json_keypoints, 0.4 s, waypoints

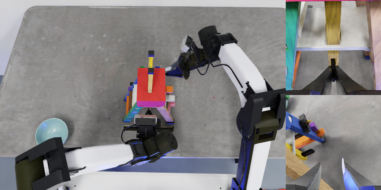R 423 -73 144, -7 80 -60, 87 -24 -42, 25. L 274 -1 98, 87 -2 -49, -2 -100 0, 5. Camera 13 15 839, 41 1 -91, 2 -100 0
{"right": {"points": [432.0, -168.8, 216.6, 403.7, -68.0, 153.9, 442.7, -78.8, 134.9]}, "left": {"points": [169.8, 1.2, 156.5, 274.2, -12.9, 97.7, 274.6, 11.7, 97.6]}}

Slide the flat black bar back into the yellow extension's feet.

{"right": {"points": [434.3, -161.4, 212.6, 405.0, -59.9, 151.5, 442.9, -71.3, 130.6]}, "left": {"points": [169.8, 1.5, 156.5, 274.3, -10.4, 97.9, 274.6, 9.6, 97.8]}}
